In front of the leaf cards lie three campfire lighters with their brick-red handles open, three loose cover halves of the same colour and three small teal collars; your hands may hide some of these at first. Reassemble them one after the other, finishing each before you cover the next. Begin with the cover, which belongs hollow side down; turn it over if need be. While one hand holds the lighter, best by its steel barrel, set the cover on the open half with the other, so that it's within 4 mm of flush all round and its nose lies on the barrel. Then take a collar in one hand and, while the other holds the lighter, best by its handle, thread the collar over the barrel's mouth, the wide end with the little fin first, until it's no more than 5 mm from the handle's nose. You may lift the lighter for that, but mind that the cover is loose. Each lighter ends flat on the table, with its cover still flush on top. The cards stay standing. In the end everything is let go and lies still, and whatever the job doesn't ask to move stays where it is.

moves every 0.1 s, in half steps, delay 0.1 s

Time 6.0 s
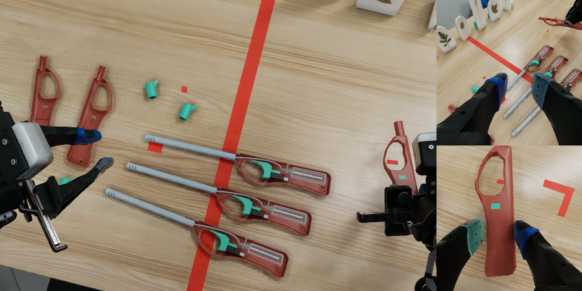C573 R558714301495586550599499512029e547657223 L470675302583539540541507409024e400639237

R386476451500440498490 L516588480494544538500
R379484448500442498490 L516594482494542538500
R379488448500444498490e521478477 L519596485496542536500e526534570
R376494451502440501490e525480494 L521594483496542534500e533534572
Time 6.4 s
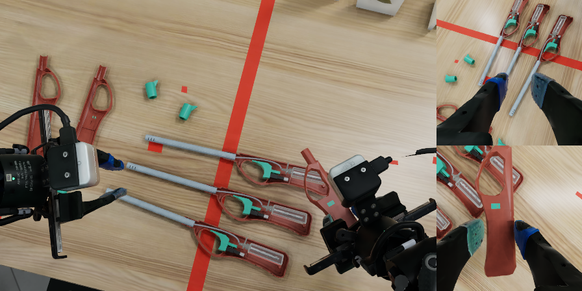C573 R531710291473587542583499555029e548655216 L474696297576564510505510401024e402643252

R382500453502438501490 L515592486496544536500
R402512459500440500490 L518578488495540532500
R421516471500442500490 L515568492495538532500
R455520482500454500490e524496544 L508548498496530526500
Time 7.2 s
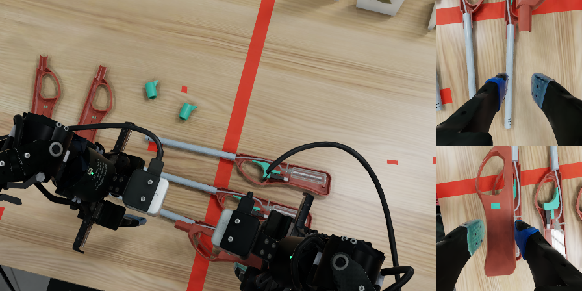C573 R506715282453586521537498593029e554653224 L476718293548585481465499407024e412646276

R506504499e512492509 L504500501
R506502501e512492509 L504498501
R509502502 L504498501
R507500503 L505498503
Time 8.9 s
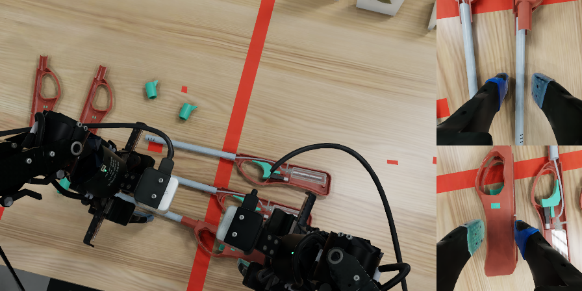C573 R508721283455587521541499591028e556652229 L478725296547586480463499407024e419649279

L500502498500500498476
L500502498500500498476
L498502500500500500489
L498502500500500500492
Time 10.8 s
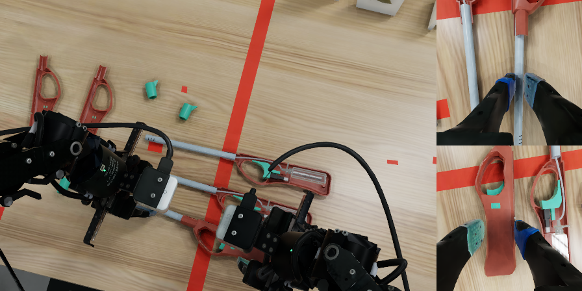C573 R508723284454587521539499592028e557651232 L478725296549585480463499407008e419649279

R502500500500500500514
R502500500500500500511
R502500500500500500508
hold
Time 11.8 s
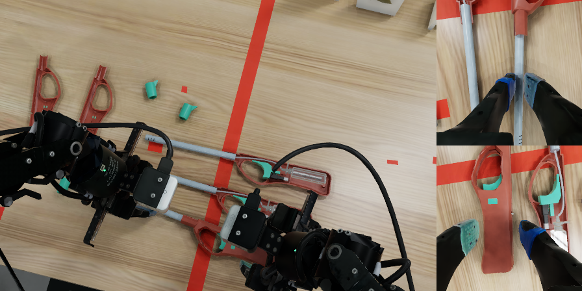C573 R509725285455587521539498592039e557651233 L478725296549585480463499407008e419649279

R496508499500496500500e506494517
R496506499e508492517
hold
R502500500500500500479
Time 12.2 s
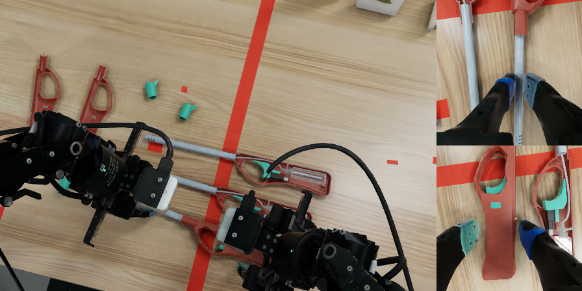C573 R508726284454587520537498593039e557651235 L478725296549585480463499407008e419649279

R500500500500500500479
R500500500500500500487
R500500500500500500489
R500500500500500500489
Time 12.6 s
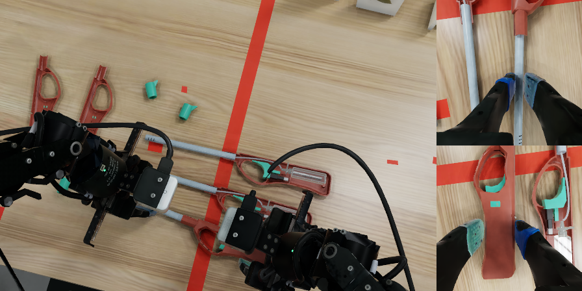C573 R508726284454587520537499593029e557651235 L478725296549585480463499407008e419649279

R500500500500500500489
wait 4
L500500500500500500517
L500500500500500500517
L500500500500500500513
hold
hold
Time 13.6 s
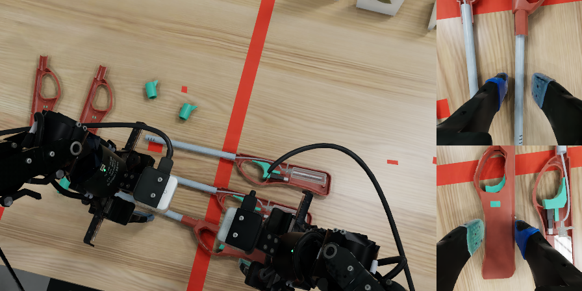C573 R508726284454587520537499593029e557651235 L478725296549585480463499407024e418649279

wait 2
L498482500498494500500
L497464503498488500500
L502458516500466500500
L507462523500448500500
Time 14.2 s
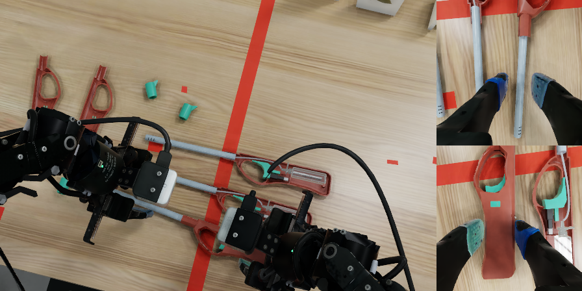C573 R508726284454587520537499593029e557651235 L478720298550586486474499403024e416648277

L514466536500440498500e483494488
Re507492511 L517468547500440498500e493498496
Re507492511 L516474560500440502500
L523476571500438500500
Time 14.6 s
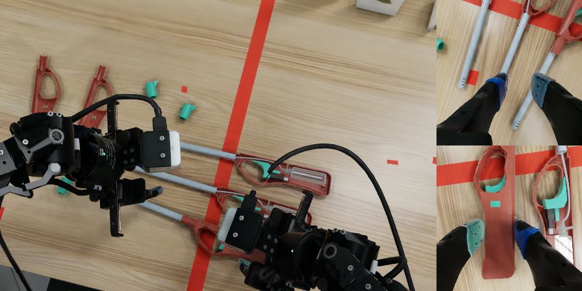C573 R508726284454587519537499593029e558650236 L480715306551586505513499401024e414648275

L526484570500438498500
L525490574500438498500
R500492498 L519500572498436500500
R502484501 L517506566498436500500
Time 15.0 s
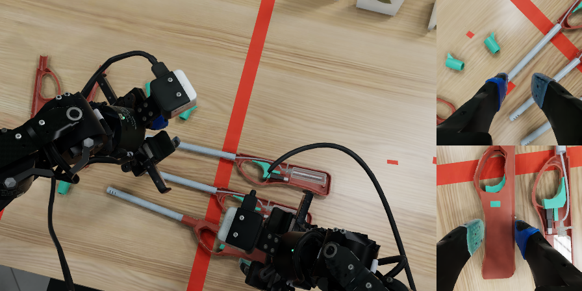C573 R508725284454587519537499593029e558649236 L484713322542586530559499419024e421652275

R502476500 L516512552500440498500
R499472502 L511520540500442500500
R499476502 L505522523498452500500
R499482504 L505520513500464498500
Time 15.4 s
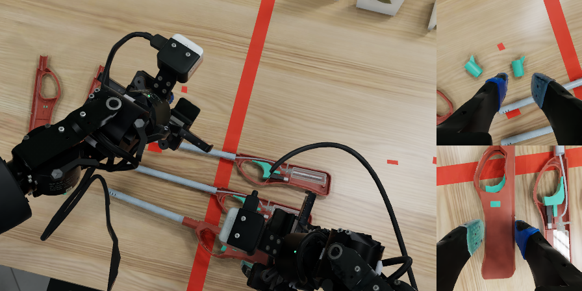C573 R509722283454587519537499593029e560648235 L487715331527586543586499449024e431657276

R501490504 L500514508500478500500
R499494504 L500512500498488500500
R499496504 L500506500e512508489
R499496504 Le508508490
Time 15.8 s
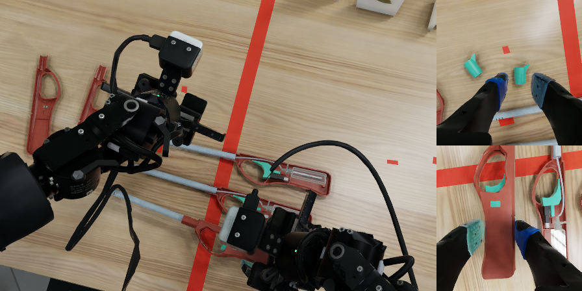C573 R509721283454587519537499593029e560648235 L486717333522585547591500459024e435658275

R499496504 L503504495
R499496504 L503502495
L503502497
hold
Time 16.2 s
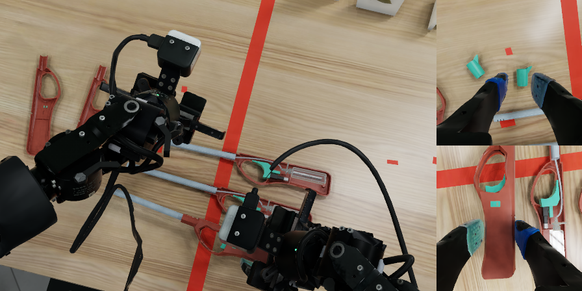C573 R509720284454587519537499593029e560648235 L486717333522586547591499459024e435659274

hold
hold
hold
L503516493
L505534487500498498500
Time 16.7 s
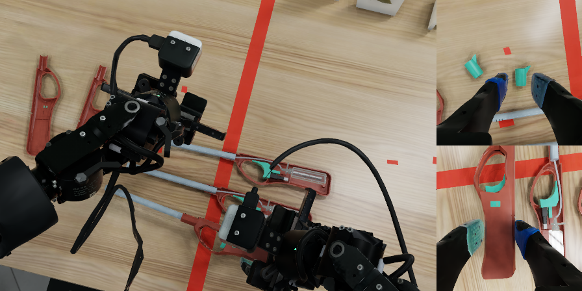C573 R508720284454587519537499593029e561648235 L487718332522586547591499459024e436659274

L503538485
L498532492
L498520500
L500514502
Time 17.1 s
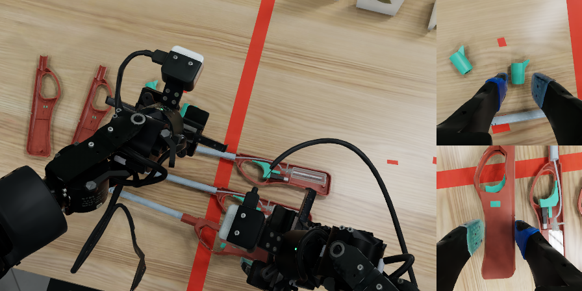C573 R509720284454587519537499593029e561647235 L487724330522586546591498459024e438660272

L501506504
hold
L499500502500500500475
L498500500500500500475
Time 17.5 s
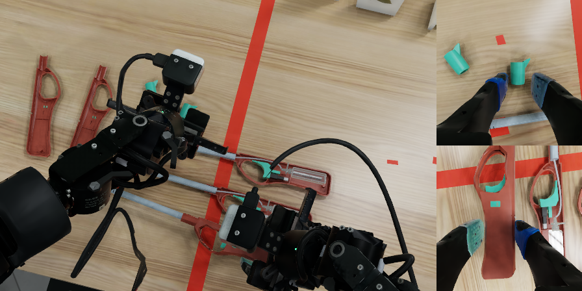C573 R509720284454587519537499593029e561647235 L487725330523586546591498459019e439660272

L497500503500498502487
L497500503500498502487
L500500500500500500487
L496482499
L492464500500500502490
L487440495502512501490
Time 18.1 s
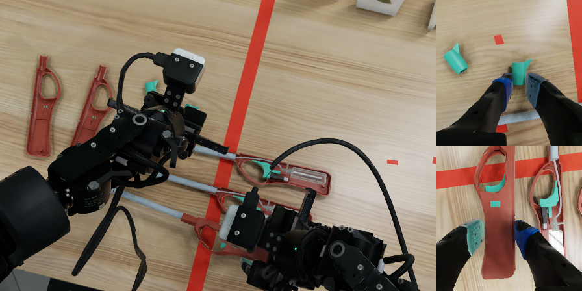C573 R509720284454587519537499593029e561647235 L487723330523586545591497459013e437660272

L484428485504526501490
L459444454506538501490
L439464424504546501490
L419494406500542502490e393464439
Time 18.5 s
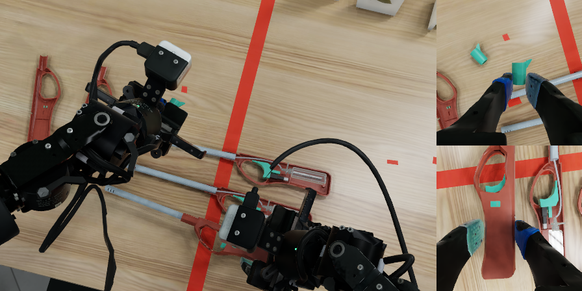C573 R509720284454587519537499593029e561647235 L478712323530586542580501440013e421655269

L422502409502538501490e405454438
L422512409502536501490
L418518412502536501490
L424526419502540501490
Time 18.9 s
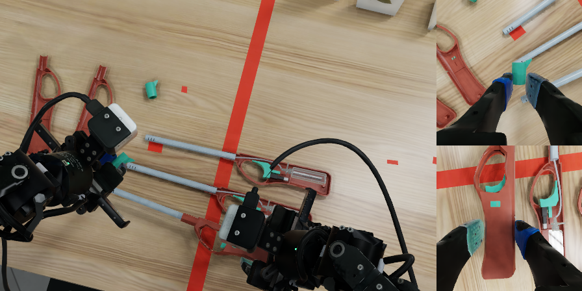C573 R509720284454587519537499593029e561647235 L463714305540585534562503421013e405646260

L428532426501544504490
L459528458501540504490
L488522491501534504490
L514508517502518500490
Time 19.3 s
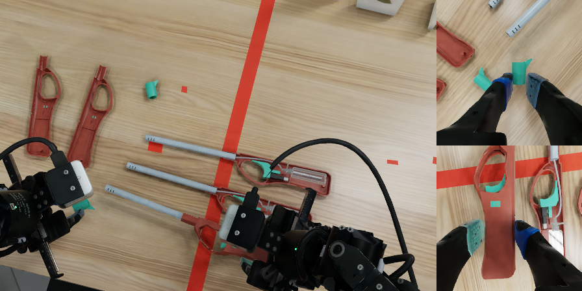C573 R509720284454587519537499593029e561647235 L454720295546586522537504407013e399639258

L523502528
L519502518
L513502511
L507500503
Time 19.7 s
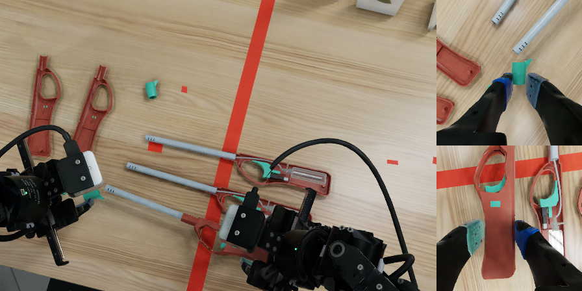C573 R509720284454587519537499593029e561647235 L457720300547585522535505407013e401641260

L504500501
L504500499
L504500499
L504498499
L504498499
L504498499
L509502504
L512506507498498499490
L515504511
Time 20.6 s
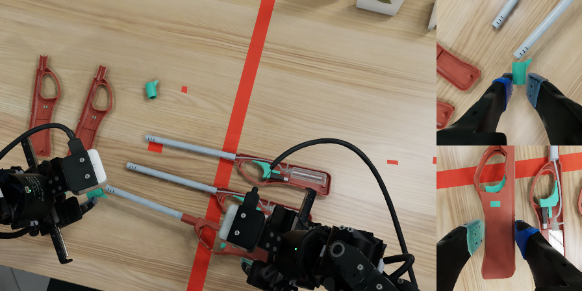C573 R509720284454587519537499593029e561647235 L459720300548585522535504406013e402642261

L509504514
L505500513502514500490
L498498509502528500490
L498500509502534500490
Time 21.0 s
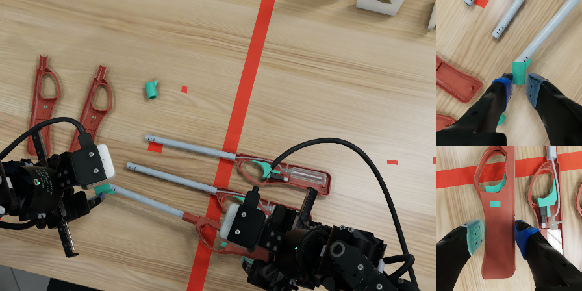C573 R509720284454587520537498593029e561647235 L460721302549585516526504403013e404644263

L502498508501534498490
L502500508502534500490
L504500507502534500490
L505498505502534500490
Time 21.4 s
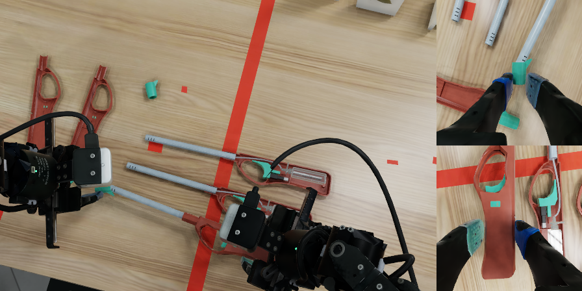C573 R509720284454587520537499593029e561647235 L461721302552585504500504400013e405644267

L505498505502534500490
L508498500501532498490e511488539
L507500496500532498490e511486539
L500500498500520502490
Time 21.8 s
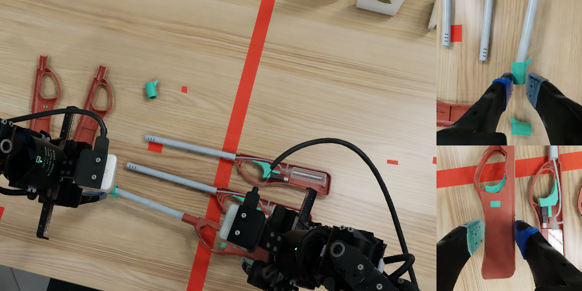C573 R509720284454587519537499593029e561647235 L462721302553585493479505402013e407643272

L497500505
hold
hold
L511498495500506498490
L522496491500512498490
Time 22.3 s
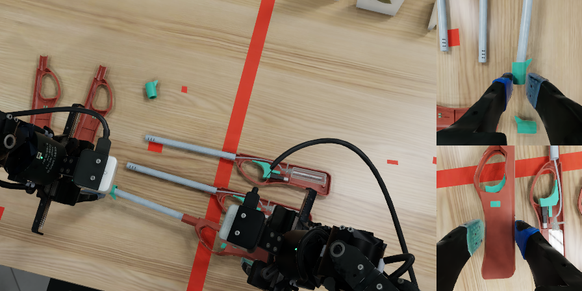C573 R509720284454587519537499593029e561647235 L462721302551585490472505404013e409643275

L542496486500514498490
L551494482500512498490
L562494477499508496490
L562496475
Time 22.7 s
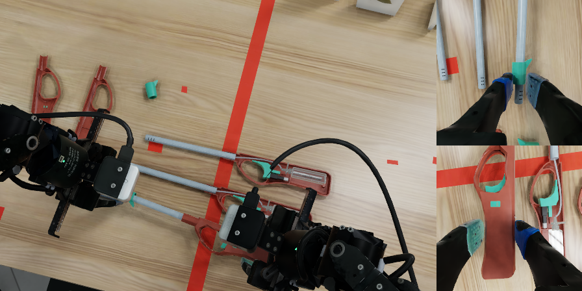C573 R509720284454587519537499593029e561647235 L470721299551585486465505406013e411645276

L564498475
L564498475501498498490
L549498480e518508508
L535496484e512502509
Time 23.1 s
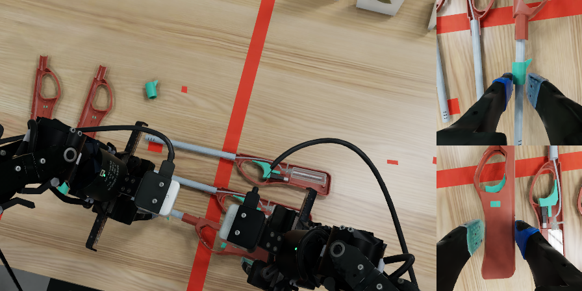C573 R509720284454587519537499593029e561647235 L481720294551585485465505407013e416648276

L517500494
L518498496
L508498498
L506498499
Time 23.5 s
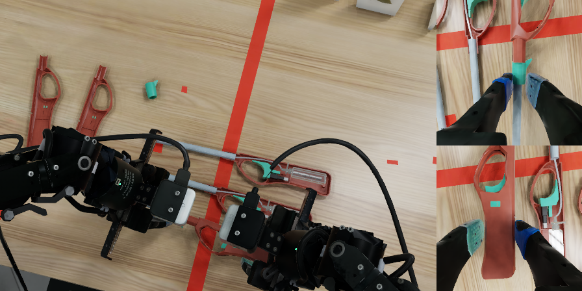C573 R509720284454587519537499593029e561647235 L485721293551585486465505407013e417649277

L506498499
L504498499
L504498499
L504498499
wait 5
L502498500500500500514
L502498500498500500513
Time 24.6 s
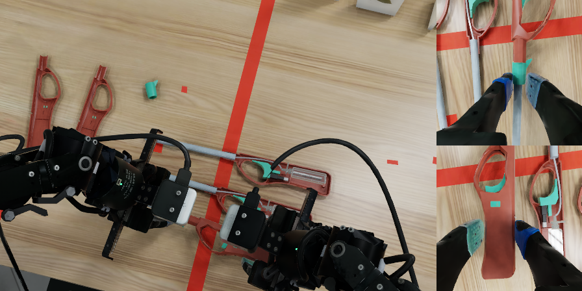C573 R509720284455587519537499593029e561647235 L485720293551585486465506406015e417649277

L500500500500502500510
L495504503
L495502503
L495502503
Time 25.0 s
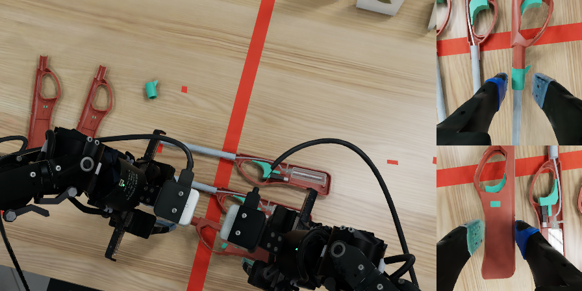C573 R509720284454587519537499593029e561647235 L486720292552584485465506407025e417649277

L493496506
L492492508
R498510499 L493482506
R495520497 L494474501
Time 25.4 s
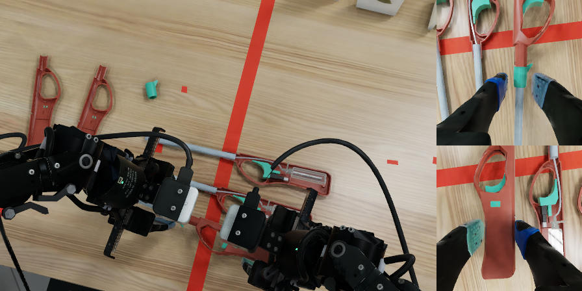C573 R509720284454587520537499593029e560648235 L485719293552584485465505407025e417648277

R498526499 L496476501500490502500
R499528496 L496484501499480502500
R499522496 L487484507497464503500
R499516496 L478480509493452506500
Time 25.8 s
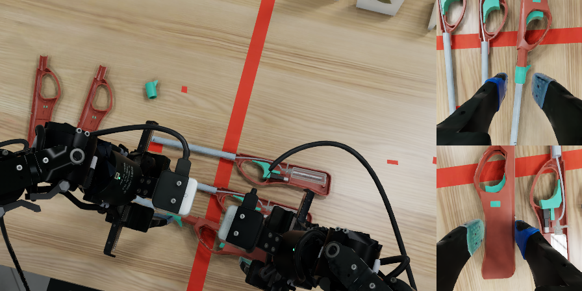C573 R508724285454586520537498593029e559649236 L485714294552585491478504403025e413647276

R499510496 L464480523494444508518
R501506498 L459480528495442505518
R500504498500498498514 L447488535496440507511
R500504498500498498510 L441492536494440508500
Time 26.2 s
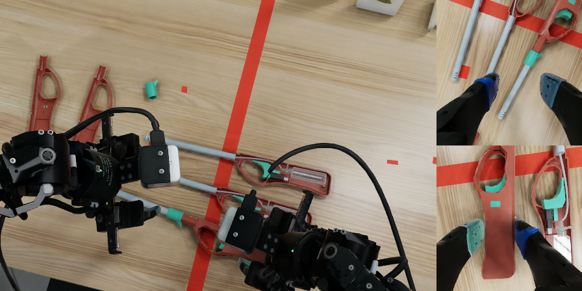C573 R508725284454586520537498593031e558650236 L477710300549587509520499402042e408645271

R500504498500500500507 L435496540494440508500
R501504498 L430500545494440508500
R502496500 L430508543494440508500
R502488500 L432512542494440508500
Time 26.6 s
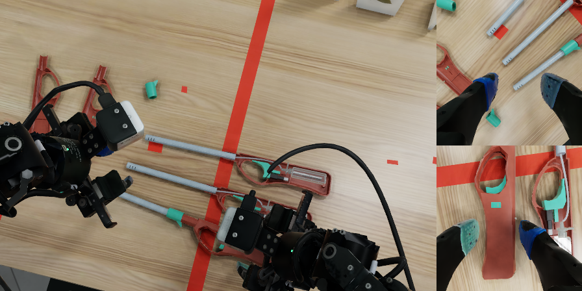C573 R508725284454586520537498593039e558650236 L467710308540589522554497416043e405643268

R502476501 L438518535492440508500
R505468503 L446522533494440508500
R509458504 L460526524493444506500
R515452503 L475528514493446506500
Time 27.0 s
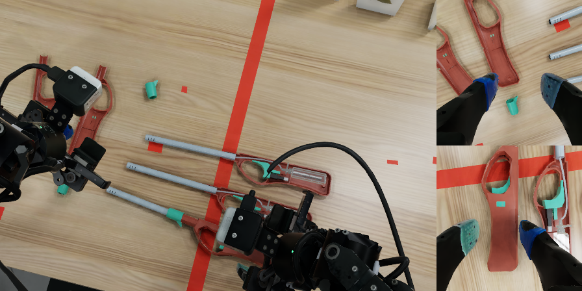C573 R508720283454587519537500593039e561647235 L454713317522592533587497450043e405644267

R519452502 L483524508493458506500
R517454502 L492520502494470501500
R511466504 L496512499496482501500e515520486
R509476504 L498508499498488500500e513518485
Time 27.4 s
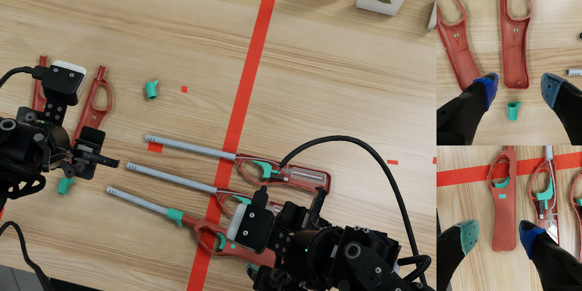C573 R511713283454587519537499593039e564643233 L452717318512593534596498471043e409648266

R505486503e510486506 L499506496498494500500
R505492505e508488508 L497504497
L498504499
hold
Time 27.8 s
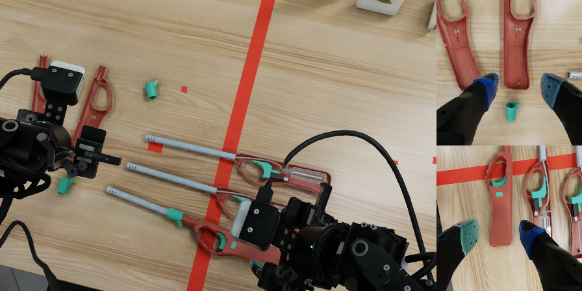C573 R512711283454587520537498593039e566641234 L452717318512593534596497474043e410650265

hold
hold
hold
hold
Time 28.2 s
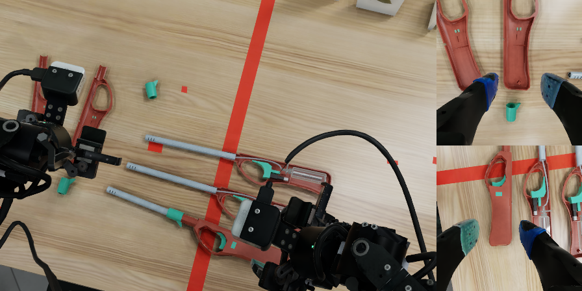C573 R512711284454587520537498593039e566641234 L451718318511594533596498474043e410650265

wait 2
L500516500
L500530502502502501500
L500532502
L501528498
L500520500
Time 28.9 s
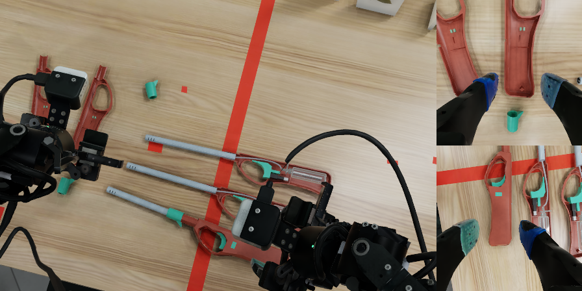C573 R512711284454587520537498593039e566641234 L451723318510593534597499474043e412652264

L500514500
L500508500
hold
L502500501500502500475
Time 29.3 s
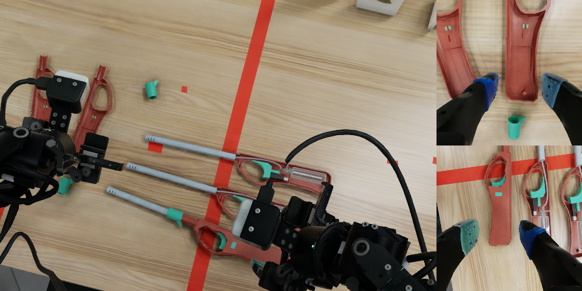C573 R512711284454587520537498593039e566641234 L451725318510594534597499475043e413653264

L502500501500502500475
L502500500500502500486
L501500498500500500489
L502500500500500500489
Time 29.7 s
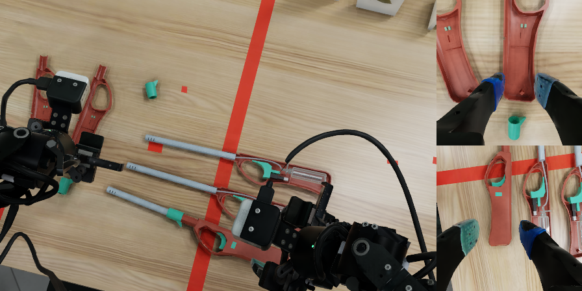C573 R512711284454587520537498593039e566641233 L451725318510594534597499474030e412652264

L502500500500500500489
R500496498501500506506 L500480498501502498490
R499492496501500512506 L499458496503504493490
R499478496503500524500 L503442493513514475490
R499466496504502536500 L509438494521524458490e446462453
R501452498506504542500 L517434477524530453490e447456449
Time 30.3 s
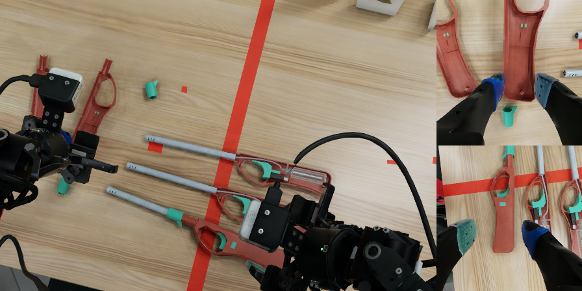C573 R510707283442578522536501593044e567639232 L453717317525589537593488466030e407648261

R500442498508504543500 L526426471524530451490
R493428496508502545500 L536416459524530451490
R492422494506502546500e515470492 L541412456524530453490
R488418494506502546500e511472495 L549408446524532451490
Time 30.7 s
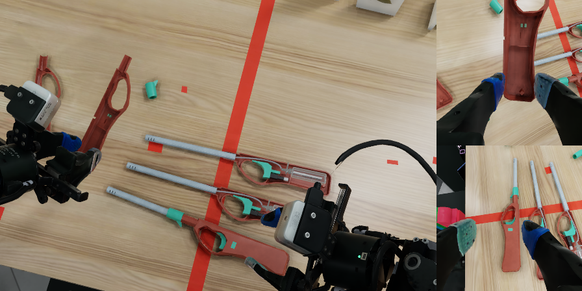C573 R508693283420553527537508593044e570634228 L460702310562566541575466443030e399639254

R484416493506500546500 L553406445524530451490
R478412495507500548500 L554406442524530451490
R479412497509500549500 L556404442524532451490
R474418496507500550500 L557408444524532451490
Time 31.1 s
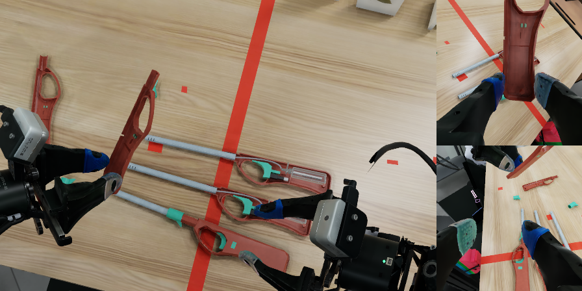C573 R504672282406517530533515593044e571631227 L473681297591528531541455420030e396635250

R473420500509500547500 L558410448523530449490
R467428501507500548500 L555418452523528448490
R467438501507500548500 L550426458523528449490
R470454503506500544500 L542442470522528452490e525532554
